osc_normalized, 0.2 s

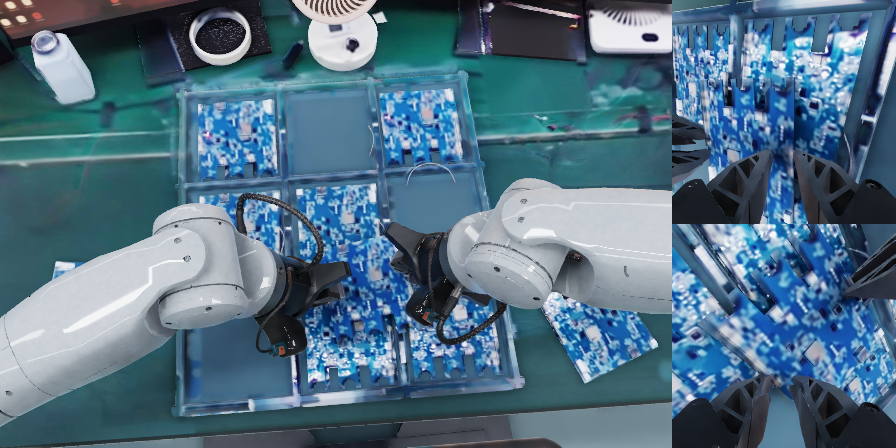R 300 -86 50, 17 31 -94, 56 75 35, 19. L 272 20 49, 7 -47 -88, -13 87 -47, 17. Camera 88 24 805, 35 -2 -94, -7 -100 0

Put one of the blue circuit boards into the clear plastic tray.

[-0.106, 0.294, 0.002, 0.005, -0.005, -0.058, 0.52, -0.092, 0.301, -0.004, -0.004, 0.002, -0.055, 0.63]
